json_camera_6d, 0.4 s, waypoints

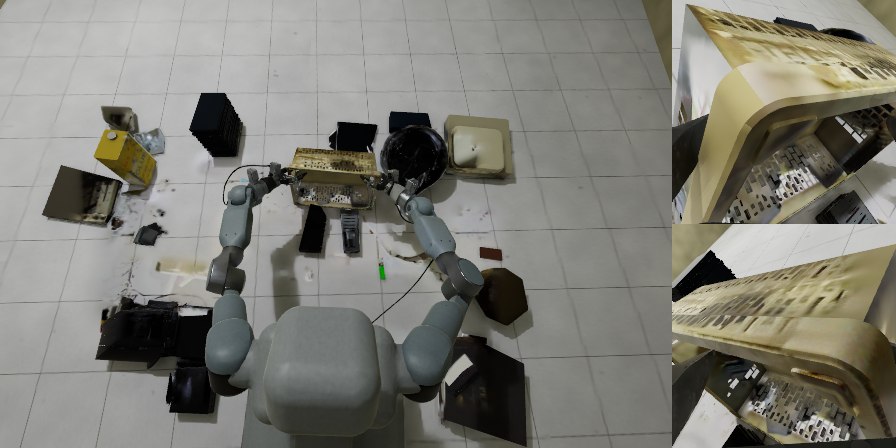R 144 -222 1338, -63 -55 54, 75 -25 62, 101. L -161 -241 1340, 72 -45 52, 69 36 -63, 101. Camera 1464, 2 -33 -94
{"right": {"position": [0.144, -0.222, 1.338], "rotation": [0.203, -0.795, -0.572, 0.746, -0.252, 0.616], "gripper": 0.101}, "left": {"position": [-0.161, -0.241, 1.340], "rotation": [-0.098, -0.815, -0.571, 0.686, 0.361, -0.632], "gripper": 0.101}}

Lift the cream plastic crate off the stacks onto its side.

{"right": {"position": [0.142, -0.215, 1.337], "rotation": [0.196, -0.800, -0.567, 0.735, -0.263, 0.625], "gripper": 0.101}, "left": {"position": [-0.163, -0.233, 1.341], "rotation": [-0.094, -0.820, -0.564, 0.676, 0.363, -0.641], "gripper": 0.101}}
